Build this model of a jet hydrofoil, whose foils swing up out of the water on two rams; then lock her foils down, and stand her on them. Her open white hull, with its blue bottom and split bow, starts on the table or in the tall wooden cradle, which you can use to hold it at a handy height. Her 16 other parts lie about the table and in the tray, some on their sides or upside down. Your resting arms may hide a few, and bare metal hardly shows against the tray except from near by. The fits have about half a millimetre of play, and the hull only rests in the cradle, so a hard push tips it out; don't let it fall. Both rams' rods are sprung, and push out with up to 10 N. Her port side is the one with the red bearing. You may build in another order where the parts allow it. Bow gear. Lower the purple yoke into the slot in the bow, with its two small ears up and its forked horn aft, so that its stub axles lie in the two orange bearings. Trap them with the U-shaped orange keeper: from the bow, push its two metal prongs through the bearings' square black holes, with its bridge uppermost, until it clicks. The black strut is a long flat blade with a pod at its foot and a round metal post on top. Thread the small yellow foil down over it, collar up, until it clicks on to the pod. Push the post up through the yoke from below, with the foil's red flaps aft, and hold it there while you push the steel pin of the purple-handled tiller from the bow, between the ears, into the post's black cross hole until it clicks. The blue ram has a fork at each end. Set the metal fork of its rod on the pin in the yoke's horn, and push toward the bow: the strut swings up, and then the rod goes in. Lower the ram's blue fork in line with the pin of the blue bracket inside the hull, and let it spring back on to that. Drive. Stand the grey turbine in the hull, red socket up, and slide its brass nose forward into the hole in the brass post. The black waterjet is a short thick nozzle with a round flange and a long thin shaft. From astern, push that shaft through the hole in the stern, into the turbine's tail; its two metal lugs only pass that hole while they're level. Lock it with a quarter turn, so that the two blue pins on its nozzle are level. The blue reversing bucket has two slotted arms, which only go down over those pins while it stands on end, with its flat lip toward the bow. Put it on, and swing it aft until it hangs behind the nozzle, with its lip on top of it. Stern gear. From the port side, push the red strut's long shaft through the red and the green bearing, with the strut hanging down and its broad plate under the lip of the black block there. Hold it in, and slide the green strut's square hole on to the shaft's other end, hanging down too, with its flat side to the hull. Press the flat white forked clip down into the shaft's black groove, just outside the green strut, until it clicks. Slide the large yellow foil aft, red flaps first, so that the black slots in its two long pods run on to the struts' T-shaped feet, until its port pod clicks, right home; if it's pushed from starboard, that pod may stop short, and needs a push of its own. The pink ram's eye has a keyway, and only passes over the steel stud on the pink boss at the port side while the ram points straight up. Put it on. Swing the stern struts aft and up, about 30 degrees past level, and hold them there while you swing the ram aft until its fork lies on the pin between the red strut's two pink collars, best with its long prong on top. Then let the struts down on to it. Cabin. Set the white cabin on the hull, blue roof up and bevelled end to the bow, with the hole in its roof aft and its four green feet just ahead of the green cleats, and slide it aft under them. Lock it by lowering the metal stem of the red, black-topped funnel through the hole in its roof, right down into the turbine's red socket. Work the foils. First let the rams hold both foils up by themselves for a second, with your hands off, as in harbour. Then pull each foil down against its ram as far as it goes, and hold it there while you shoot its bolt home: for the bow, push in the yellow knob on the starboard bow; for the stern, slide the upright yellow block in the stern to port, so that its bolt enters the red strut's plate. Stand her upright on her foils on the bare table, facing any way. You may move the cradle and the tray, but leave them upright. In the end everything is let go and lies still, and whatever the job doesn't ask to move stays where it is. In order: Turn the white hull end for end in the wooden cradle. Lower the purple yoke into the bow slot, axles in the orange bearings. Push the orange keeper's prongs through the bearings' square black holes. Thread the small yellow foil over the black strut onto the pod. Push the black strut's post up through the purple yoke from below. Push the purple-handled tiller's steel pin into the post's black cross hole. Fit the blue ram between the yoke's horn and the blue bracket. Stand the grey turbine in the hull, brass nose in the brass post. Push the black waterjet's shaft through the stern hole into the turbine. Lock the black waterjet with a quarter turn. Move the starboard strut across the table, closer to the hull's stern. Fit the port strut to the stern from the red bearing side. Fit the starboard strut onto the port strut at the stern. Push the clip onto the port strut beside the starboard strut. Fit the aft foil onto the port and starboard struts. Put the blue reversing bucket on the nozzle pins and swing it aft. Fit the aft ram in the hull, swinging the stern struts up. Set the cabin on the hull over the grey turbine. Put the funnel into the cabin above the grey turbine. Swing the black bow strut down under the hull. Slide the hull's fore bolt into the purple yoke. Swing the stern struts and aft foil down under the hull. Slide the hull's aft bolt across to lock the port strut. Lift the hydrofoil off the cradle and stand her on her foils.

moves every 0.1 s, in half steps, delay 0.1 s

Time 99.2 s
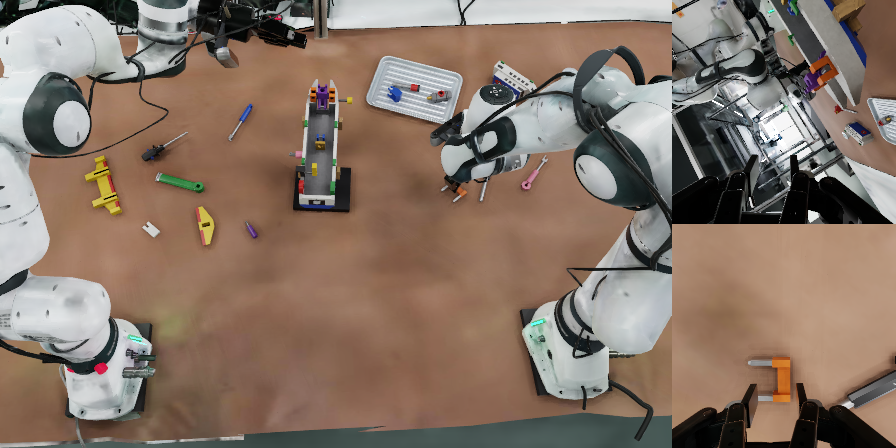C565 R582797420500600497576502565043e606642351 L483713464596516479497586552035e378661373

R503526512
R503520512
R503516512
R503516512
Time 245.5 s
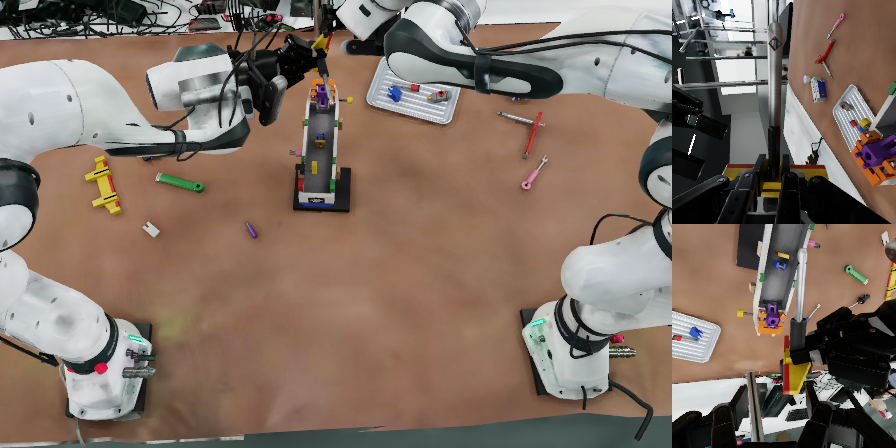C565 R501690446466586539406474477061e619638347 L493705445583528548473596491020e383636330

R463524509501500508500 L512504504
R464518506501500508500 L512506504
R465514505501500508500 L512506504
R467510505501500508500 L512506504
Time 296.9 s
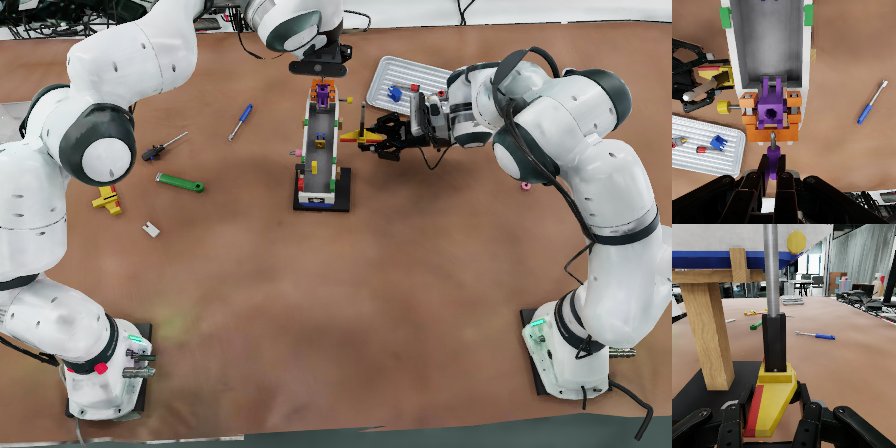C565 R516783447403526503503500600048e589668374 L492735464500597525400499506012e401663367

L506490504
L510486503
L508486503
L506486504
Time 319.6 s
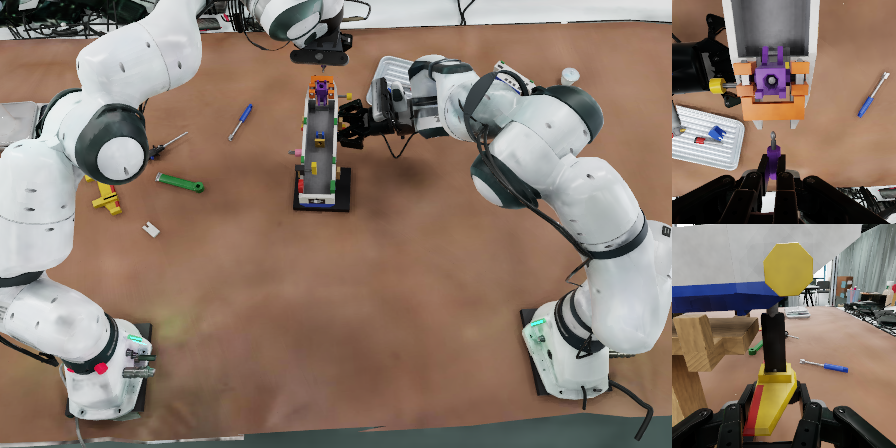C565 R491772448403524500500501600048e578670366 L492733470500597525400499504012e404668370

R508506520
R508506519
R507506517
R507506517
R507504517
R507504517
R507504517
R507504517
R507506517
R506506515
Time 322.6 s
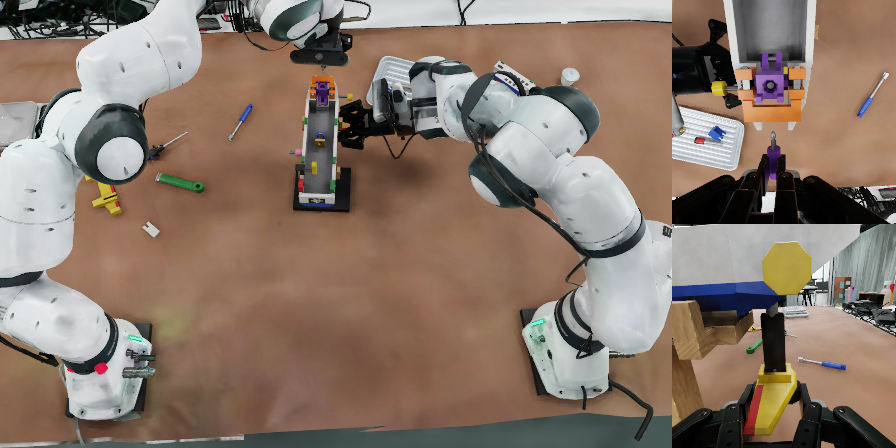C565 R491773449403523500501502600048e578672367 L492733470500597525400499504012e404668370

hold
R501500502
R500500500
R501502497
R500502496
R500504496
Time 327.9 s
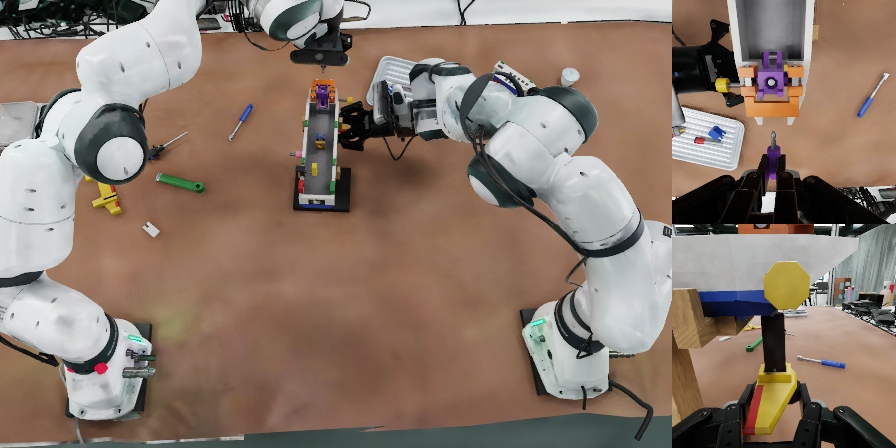C565 R492775449403523501501501600048e578673367 L492733470500597525400499504012e404668370

R498488501
R498488501
R498488501
R498490501
R500492500
R500496500
hold
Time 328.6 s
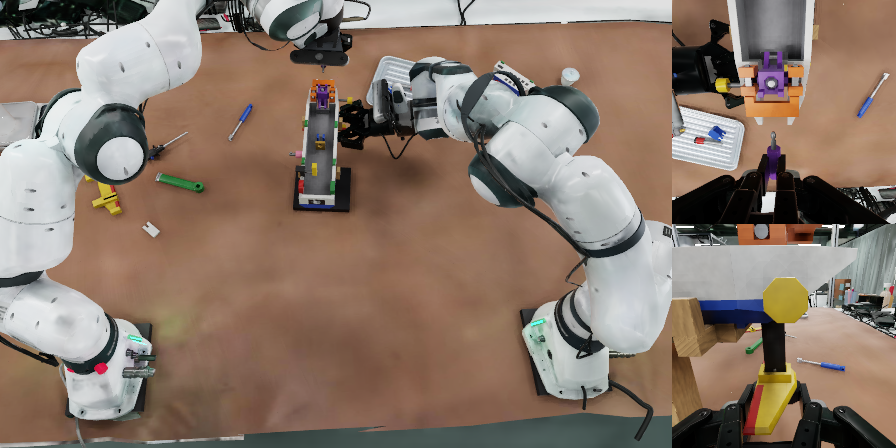C565 R491774449403522501501500600048e578672367 L492733470500597525400499504012e404668370

R502498499
R502496499
R502494499
R503494501
R502492499
R504492498
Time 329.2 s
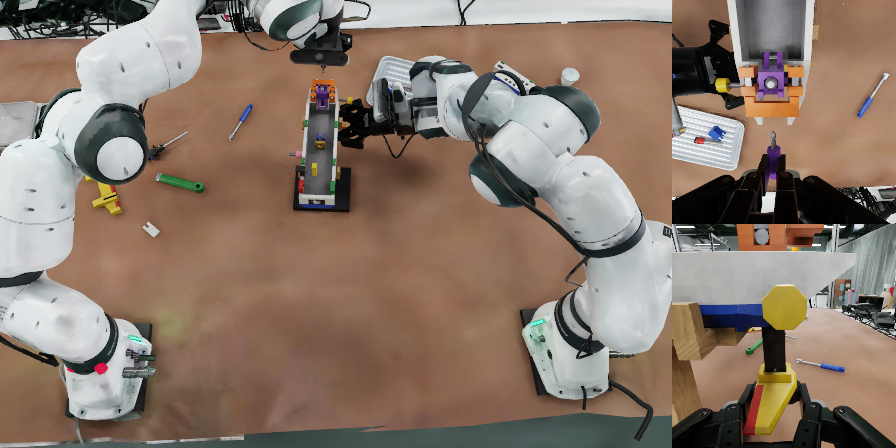C565 R491773449402522501501500600048e578672367 L492733470500597525400499504012e404668370

R504492498
R504492498
R504494498
R504496498
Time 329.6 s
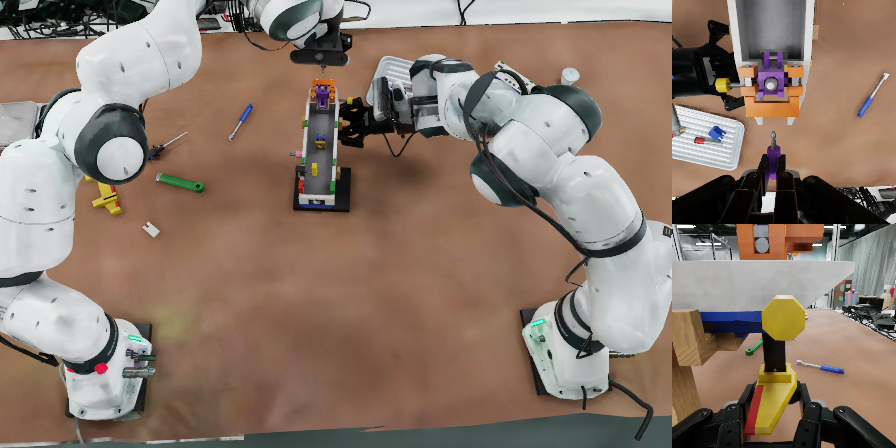C565 R491772449402522500500499600048e579671367 L492733470500597525400499504012e404668370

R504498498
R504498498
R504500498
hold
hold
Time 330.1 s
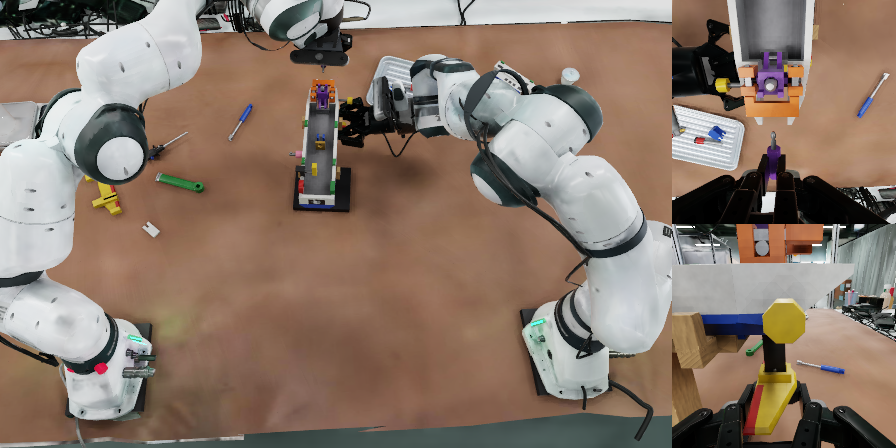C565 R491772449403522500501500600048e579671367 L492733470500597525400499504012e404668370

hold
hold
R502498499
hold
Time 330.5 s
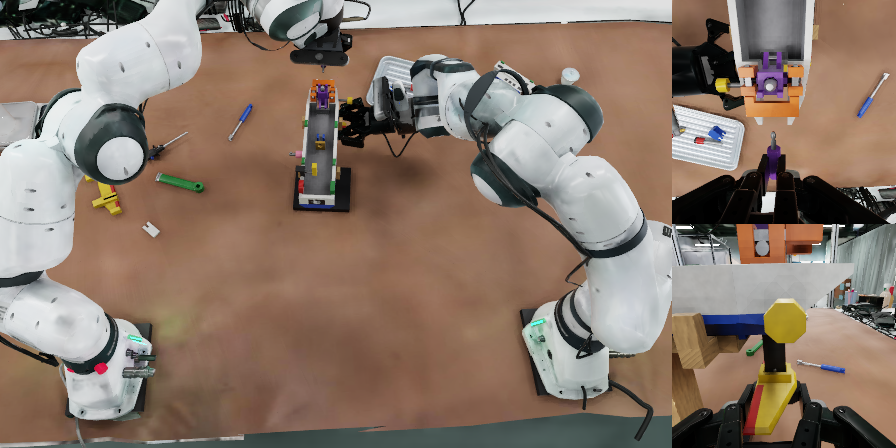C565 R492772449403522500501501600048e579671367 L492733470500597525400499504012e404668370

R500498500
R499496498
R500494500
R500492500
R500492500
R500490500
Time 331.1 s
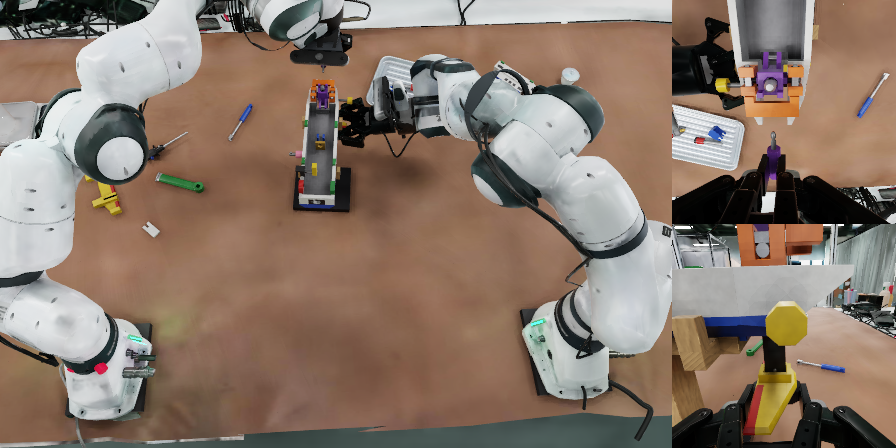C565 R492771449403523501501501600048e579670366 L492733470500597525400499504012e404668370

R500492500
R500494500
hold
hold
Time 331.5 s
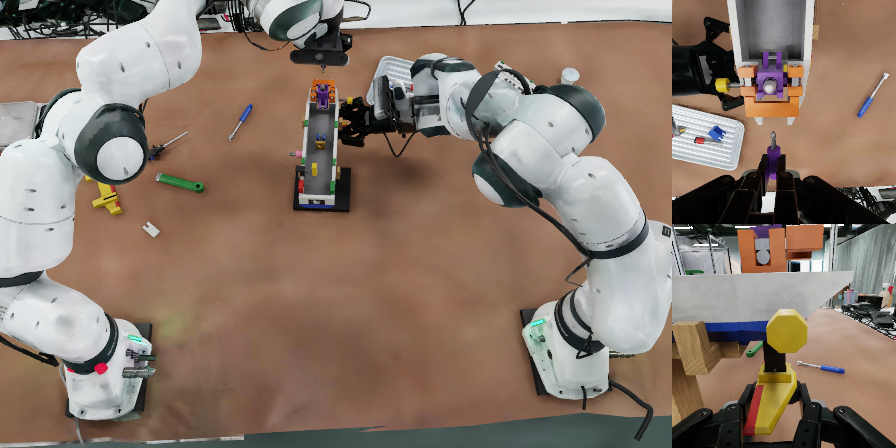C565 R492770449403523501501501600048e579670366 L492733470500597525400499504012e404668370

hold
L500502494
L500504485
L500504478
L498504475
L495500478
L494500481
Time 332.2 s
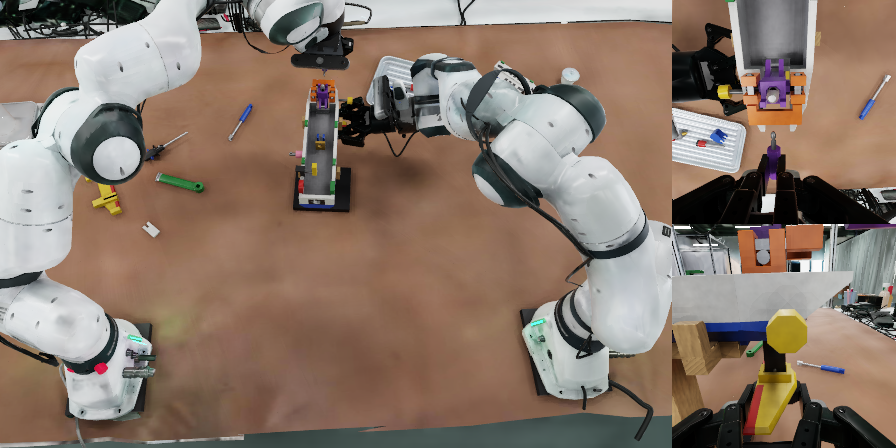C565 R492770449403523501501501600048e579670366 L493734467500597525400499505012e403666369

L495500483
L495500483
L496500484
L496500484
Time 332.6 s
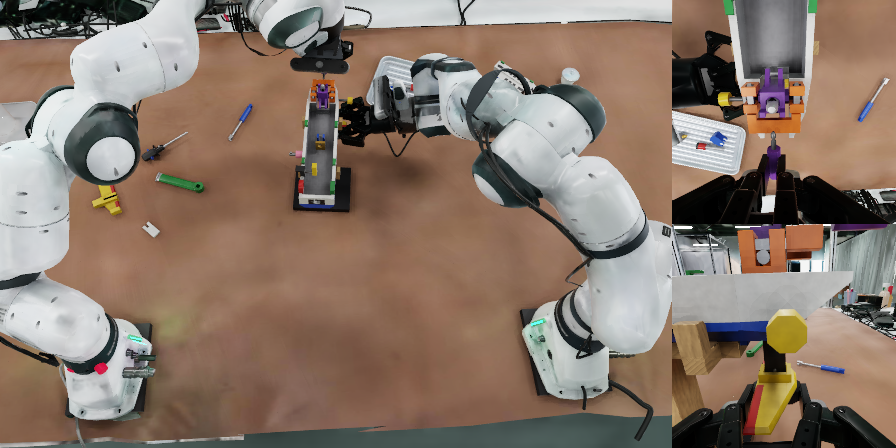C565 R492770449403523501501501600048e579670366 L493734465500597526400499505012e402664368

L497500486
L498500490
L497500493
L498500494
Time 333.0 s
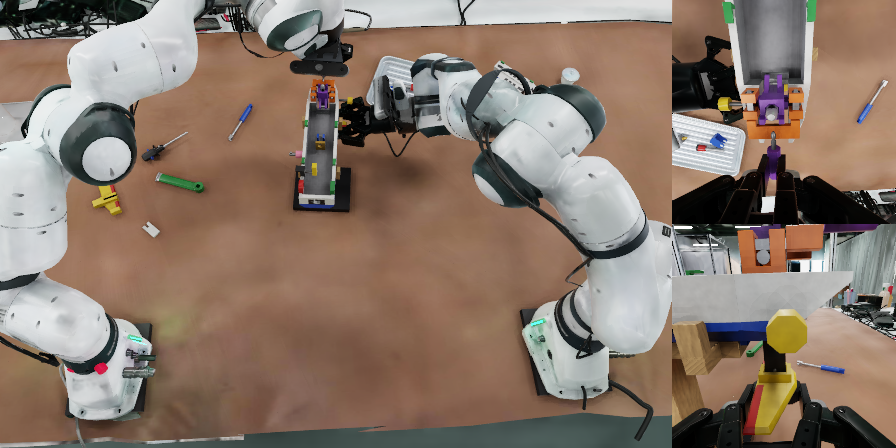C565 R492770449403523501501501600048e579670366 L493734464500597526400499505012e402663367

L498500496
hold
hold
hold
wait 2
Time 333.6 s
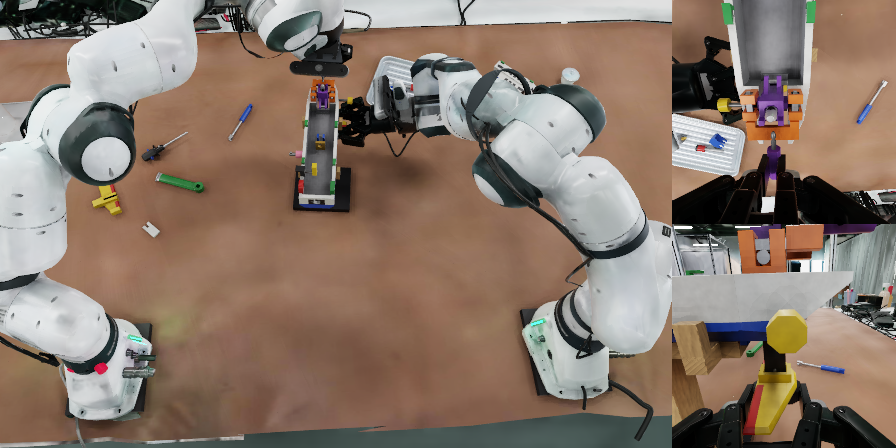C565 R492770449403523501501501600048e579670366 L492734464500597526400499504012e401663367

hold
hold
hold
hold
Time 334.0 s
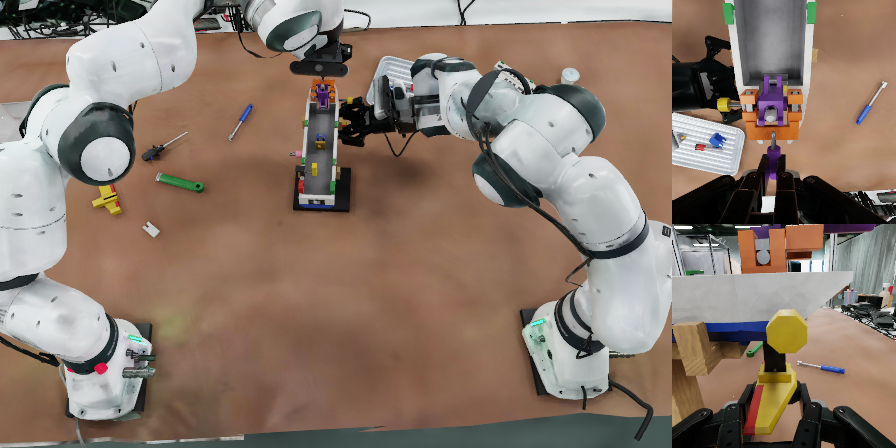C565 R492770449403523501501501600048e579670366 L492734464500597526400499504012e401663367

L502500495
L501500493
L501500493
L501500493501500497490
L500500494
L499502492
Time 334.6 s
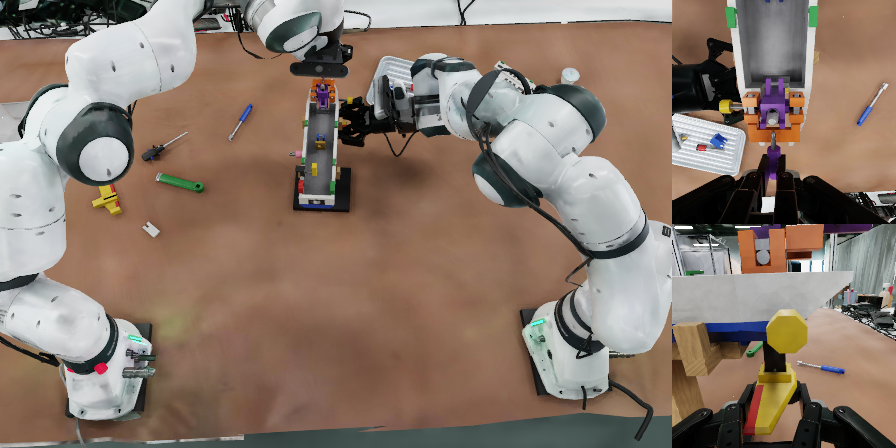C565 R492770449403523501501501600048e579670366 L493734463501597526400500504012e401662366

L497500493
L498500494
hold
hold
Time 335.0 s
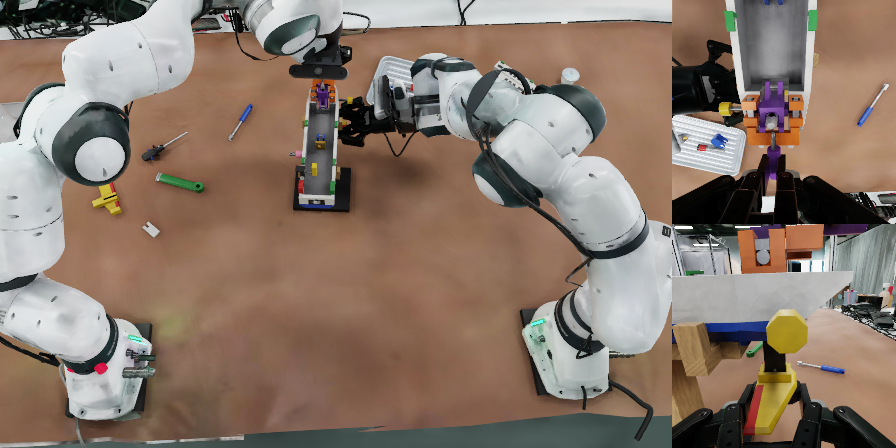C565 R492770449403523501501501600048e579669366 L492734462501596526400500504012e400661366

hold
L501500497
L502500495
L501500493
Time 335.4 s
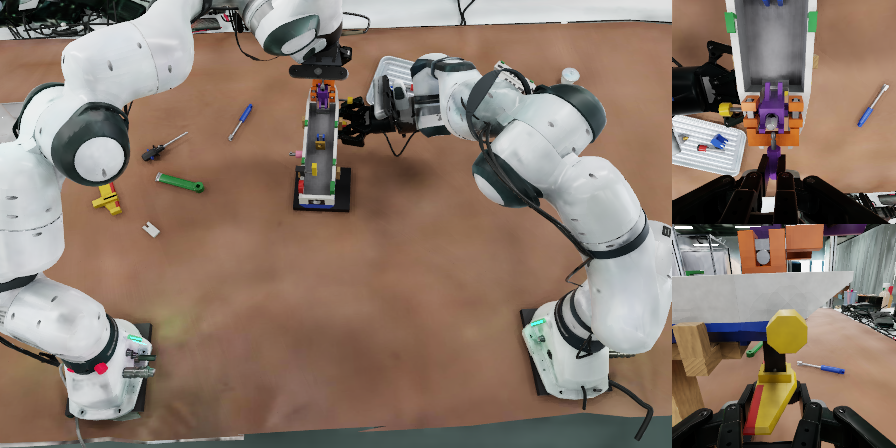C565 R492770449403523501501501600048e579669366 L492734462501596526400500504012e400661366

L500500494
L499498492
L499498492
L499498492
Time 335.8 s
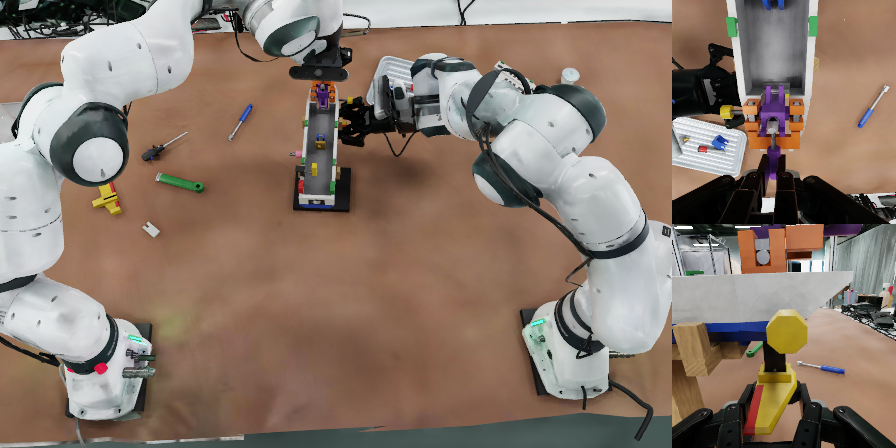C565 R492770449403523501501501600048e579669366 L492735461501597526400500504012e400660365

L500500494
L500500494
L500500494
L499500492
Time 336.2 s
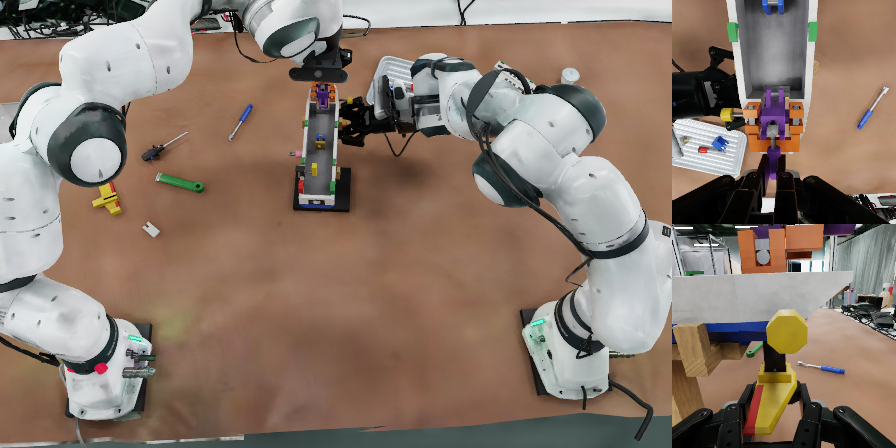C565 R492770449403523501501501600048e579669366 L492734460501596526400500504012e399660365

L499500492
L500500494
L500500496
hold
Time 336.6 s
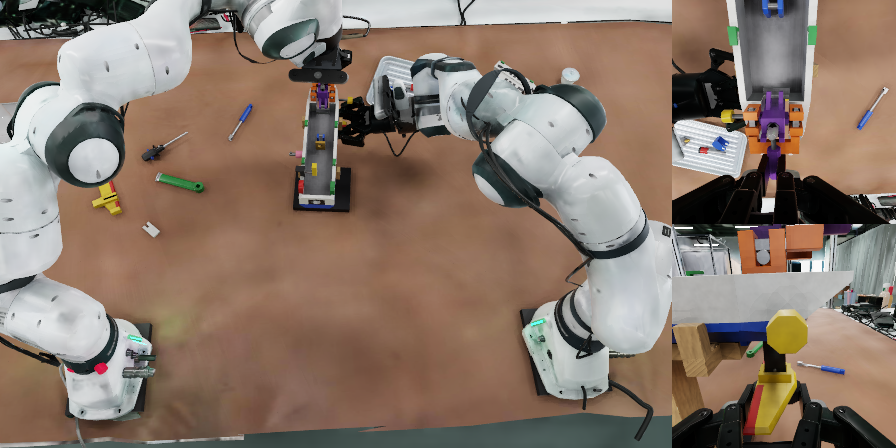C565 R492770449403523501501501600048e579669366 L492734459501596526400500504012e399659364

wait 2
L498500496
L500500494
L499500492
L498500490
L498500490
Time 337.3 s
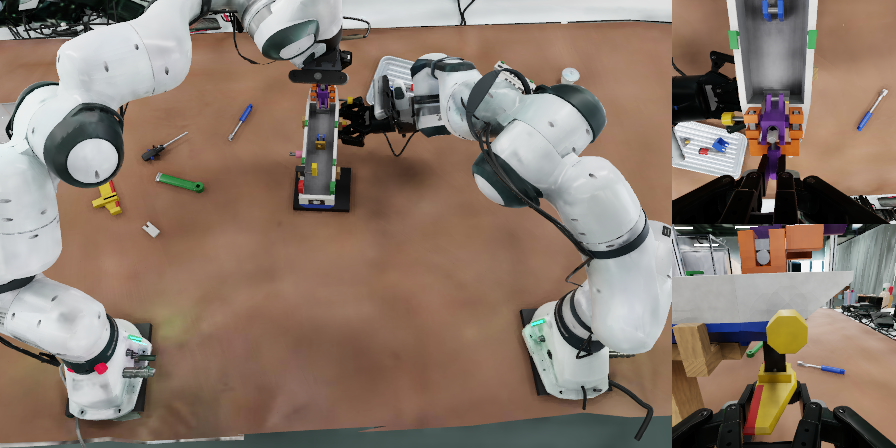C565 R492770449403523501501501600048e579669366 L492734459501596526400500504012e399658364

L500500489
L500502489
L499502492
L500502494
